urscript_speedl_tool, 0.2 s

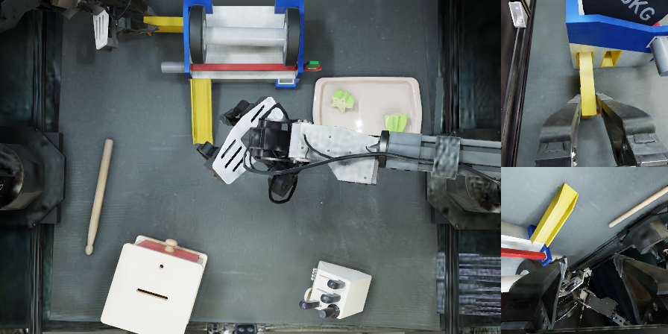R -59 694 77, -59 80 12, -59 -33 -74, 56. L -187 809 315, 77 64 1, 2 -1 -100, 17. Camera 854, 1 100 3, 100 -1 0

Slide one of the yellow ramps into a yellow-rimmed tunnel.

speedl(in_tool([0.000, 0.000, 0.000, 0.00, 0.00, 0.00]), a=5) # right
rq_move(18) # right
speedl(in_tool([0.039, -0.001, 0.049, -0.02, 0.04, 0.01]), a=5) # left
rq_move(246) # left
